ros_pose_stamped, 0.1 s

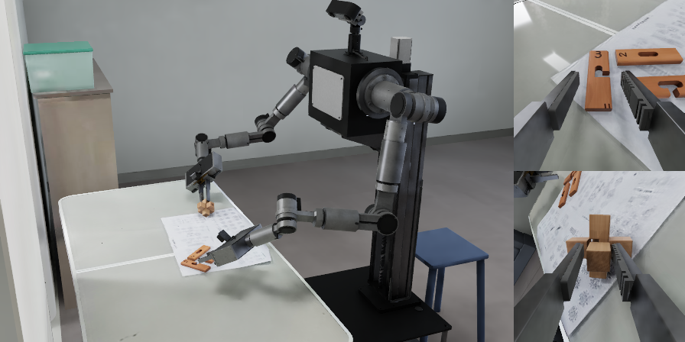R 461 -195 49, 20 85 -49, 56 -51 -65, 25. L 569 208 46, 54 -66 -52, -77 -64 0, 37. Camera 950 1674 864, -32 -88 -34, -94 35 0
right_pose: {position: {x: 0.4614, y: -0.1948, z: 0.0493}, orientation: {x: -0.837, y: -0.211, z: -0.235, w: 0.448}}
right_gripper: {position: 0.0254}
left_pose: {position: {x: 0.5686, y: 0.2083, z: 0.0463}, orientation: {x: 0.789, y: -0.370, z: 0.443, w: 0.209}}
left_gripper: {position: 0.0369}

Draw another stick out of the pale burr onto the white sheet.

right_pose: {position: {x: 0.4601, y: -0.1961, z: 0.0469}, orientation: {x: -0.836, y: -0.206, z: -0.243, w: 0.446}}
right_gripper: {position: 0.0000}
left_pose: {position: {x: 0.5687, y: 0.2083, z: 0.0463}, orientation: {x: 0.789, y: -0.370, z: 0.443, w: 0.209}}
left_gripper: {position: 0.0366}
